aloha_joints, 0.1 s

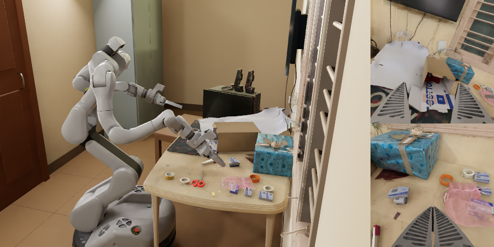R joints -44 -17 -8 -113 34 -68 -20, 627 -201 67, 72 7 -69, 10 -99 1, 0. L joints 125 -15 -9 -165 -18 23 -12, 351 251 246, 95 -3 -32, 8 -95 30, 119. Camera 573 -1834 894, -9 94 -34, 100 9 0
[2.182, -0.267, -0.153, -2.882, -0.315, 0.393, -0.212, 0.99, -0.775, -0.292, -0.134, -1.974, 0.597, -1.184, -0.356, 0.00]

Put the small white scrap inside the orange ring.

[2.182, -0.267, -0.153, -2.882, -0.315, 0.393, -0.212, 0.99, -0.550, -0.299, -0.192, -1.694, 0.606, -1.128, -0.326, 0.00]
